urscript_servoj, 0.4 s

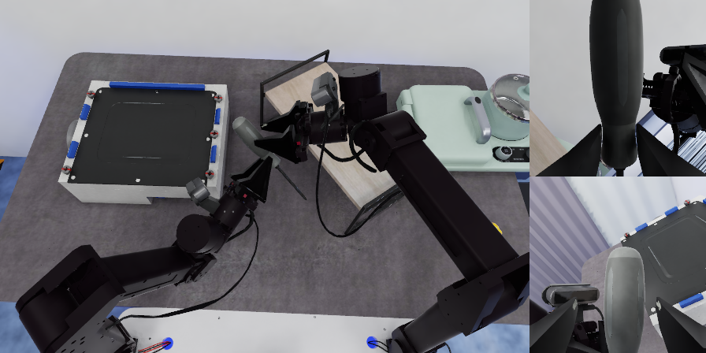R joints 24 98 94 -31 -59 -4, 348 0 332, 5 96 -28, 87 -18 -45, 59. L joints -46 95 35 83 -7 -51, 321 -3 282, 73 -58 37, -60 -28 75, 25. Camera -6 6 861, 45 -1 -89, 0 -100 1
servoj([0.4103, 1.7034, 1.6430, -0.5362, -1.0236, -0.0686]) # right
rq_move(83) # right
servoj([-0.7962, 1.6579, 0.6152, 1.4438, -0.1283, -0.8870]) # left
rq_move(183) # left

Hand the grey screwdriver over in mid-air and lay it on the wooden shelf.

servoj([0.4565, 1.7462, 1.6243, -0.4087, -0.9795, 0.0125]) # right
rq_move(87) # right
rq_move(255) # left
